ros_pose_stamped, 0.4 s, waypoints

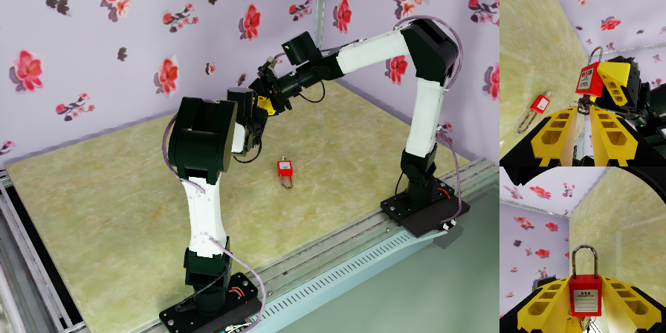R 368 -47 193, 41 77 -49, 1 -54 -84, 38. L 307 -24 189, 59 -73 -33, 7 -36 93, 17. Camera -653 644 900, 67 -45 -59, -56 -83 0
right_pose: {position: {x: 0.3685, y: -0.0475, z: 0.1927}, orientation: {x: -0.857, y: 0.095, z: -0.187, w: 0.471}}
right_gripper: {position: 0.0381}
left_pose: {position: {x: 0.3071, y: -0.0241, z: 0.1887}, orientation: {x: 0.789, y: 0.204, z: 0.240, w: 0.528}}
left_gripper: {position: 0.0168}

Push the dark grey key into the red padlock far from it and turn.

right_pose: {position: {x: 0.3669, y: -0.0469, z: 0.1915}, orientation: {x: -0.891, y: 0.089, z: -0.190, w: 0.402}}
right_gripper: {position: 0.0000}
left_pose: {position: {x: 0.3080, y: -0.0245, z: 0.1906}, orientation: {x: 0.832, y: 0.183, z: 0.274, w: 0.447}}
left_gripper: {position: 0.0000}
